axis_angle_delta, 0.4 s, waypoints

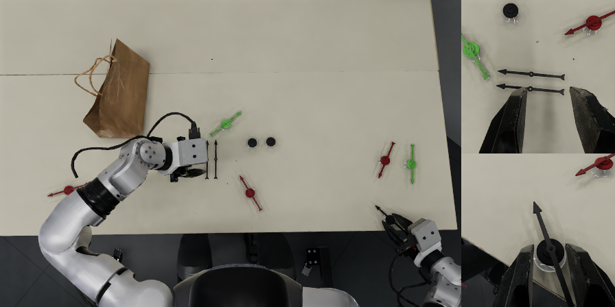R 135 -360 22, 69 41 -59, 49 -87 -3, 24. L 270 71 83, 3 -59 -80, -100 -8 2, 34. Camera 149 7 860, 18 0 -98, -2 -100 0

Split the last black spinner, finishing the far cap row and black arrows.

right position: 6.4 13.5 3.8; rotation: 0.01 -0.05 1.00 27.3; gripper: 0.0
left gripper: 3.4
